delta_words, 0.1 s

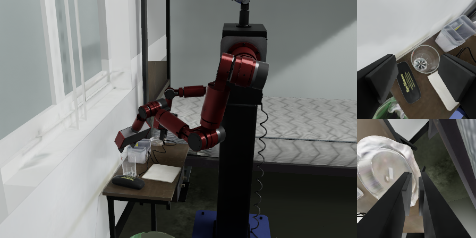R -93 885 2096, -16 97 -16, 67 22 71, 8. L -242 735 1636, -36 79 49, 73 -8 68, 55. Camera 913, 0 34 94, 100 0 0

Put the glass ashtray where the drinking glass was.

R down 2 close 8 L right 0 tipaway 0 close 1
